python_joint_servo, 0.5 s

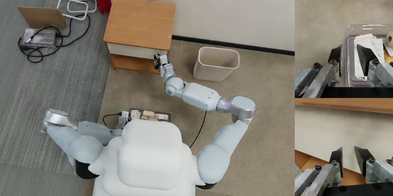R joints 4 56 -69 92 82 2 36, 656 6 367, 83 37 -41, 41 -91 0, 22. L joints 26 -42 82 -106 -79 -21 -61, 325 164 113, 64 -3 -76, -4 -100 0, 25. Camera -5 9 1549, 30 2 -95, 10 -100 1
right.servo_j([0.073, 0.980, -1.211, 1.601, 1.438, 0.039, 0.628])
right.gripper.move(0.022)
left.servo_j([0.447, -0.738, 1.429, -1.854, -1.373, -0.373, -1.057])
left.gripper.move(0.025)

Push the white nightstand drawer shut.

right.servo_j([0.076, 0.987, -1.207, 1.578, 1.441, 0.038, 0.614])
left.gripper.move(0.024)
